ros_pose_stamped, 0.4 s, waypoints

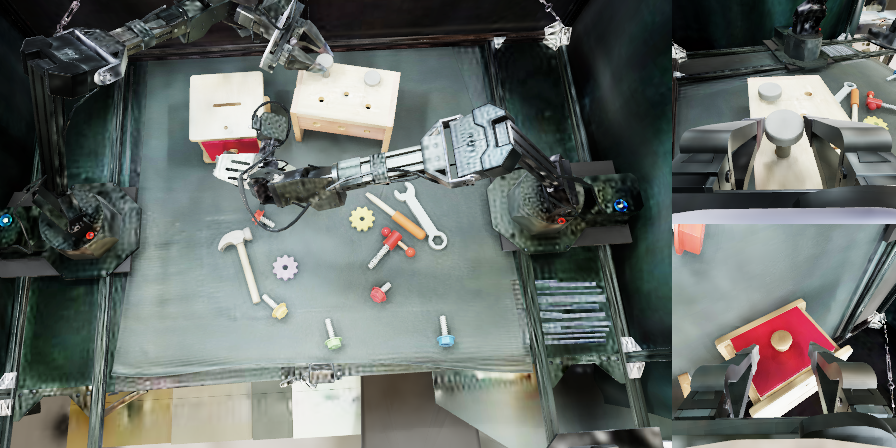R 102 147 90, 57 44 -69, 0 84 54, 48. L 276 -36 171, -40 -86 -30, -91 40 7, 32. Camera -308 -23 995, 29 -2 -96, -6 -100 0
right_pose: {position: {x: 0.1019, y: 0.1469, z: 0.0897}, orientation: {x: 0.082, y: 0.916, z: 0.268, w: 0.287}}
right_gripper: {position: 0.0479}
left_pose: {position: {x: 0.2757, y: -0.0364, z: 0.1712}, orientation: {x: 0.456, y: -0.664, z: 0.300, w: 0.510}}
left_gripper: {position: 0.0323}

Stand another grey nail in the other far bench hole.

right_pose: {position: {x: 0.1052, y: 0.1483, z: 0.0858}, orientation: {x: 0.077, y: 0.915, z: 0.268, w: 0.292}}
right_gripper: {position: 0.0487}
left_pose: {position: {x: 0.2695, y: -0.0354, z: 0.1692}, orientation: {x: 0.447, y: -0.677, z: 0.308, w: 0.497}}
left_gripper: {position: 0.0000}
